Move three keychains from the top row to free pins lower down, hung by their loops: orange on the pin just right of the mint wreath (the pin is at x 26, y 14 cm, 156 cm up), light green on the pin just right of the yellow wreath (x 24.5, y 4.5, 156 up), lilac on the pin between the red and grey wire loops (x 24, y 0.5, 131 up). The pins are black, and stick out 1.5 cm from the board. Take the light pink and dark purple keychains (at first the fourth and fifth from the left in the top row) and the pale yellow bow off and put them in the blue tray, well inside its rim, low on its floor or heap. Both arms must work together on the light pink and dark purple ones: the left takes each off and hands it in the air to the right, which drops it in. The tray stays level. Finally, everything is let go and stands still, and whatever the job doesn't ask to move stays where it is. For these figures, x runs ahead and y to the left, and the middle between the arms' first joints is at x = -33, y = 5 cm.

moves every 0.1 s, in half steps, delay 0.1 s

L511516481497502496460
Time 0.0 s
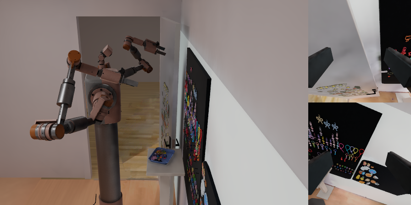C520 R477595571593535511521473406078e399623504 L520595800592537515504529404078e476629839

R500496502 L521528466493502489460
L536550442490504485460
L548564428488506482476
L551572420488508480491
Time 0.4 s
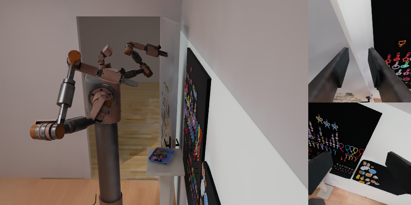C520 R477595571593535511521473406078e399623504 L527604789595528510504520402022e479644831

L551574418487506478500e558720306
L552582410480508481500
L550584408478508481500
L549580416482506480500
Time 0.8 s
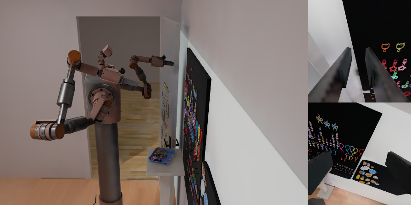C520 R477595571593535511521473406078e399623504 L538618772599512502501508400020e481678808

L551580418486508480500
L551566434492506487500
L549552450495502491500e448562479
L540526475e474532483
